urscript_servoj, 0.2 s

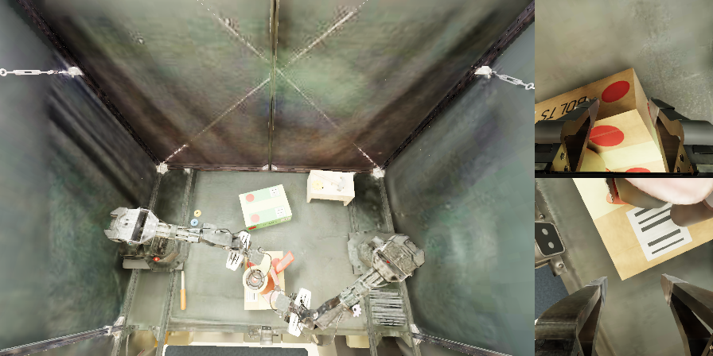R joints 39 13 15 -27 50 76, -220 -80 87, 13 39 -91, 94 -35 -2, 51. L joints -3 1 31 -7 44 22, -31 104 82, -9 -23 -97, 94 -35 -1, 53. Camera -175 8 1137, 44 0 -90, 2 -100 1
servoj([0.6797, 0.2287, 0.2661, -0.4797, 0.8789, 1.3201]) # right
rq_move(15) # right
servoj([-0.0468, 0.0116, 0.5460, -0.1240, 0.7651, 0.3882]) # left
rq_move(5) # left

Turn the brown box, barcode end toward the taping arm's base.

servoj([0.6776, 0.2378, 0.2780, -0.4842, 0.8705, 1.3153]) # right
rq_move(12) # right
servoj([-0.0499, 0.0100, 0.5508, -0.1174, 0.7657, 0.3801]) # left
rq_move(2) # left
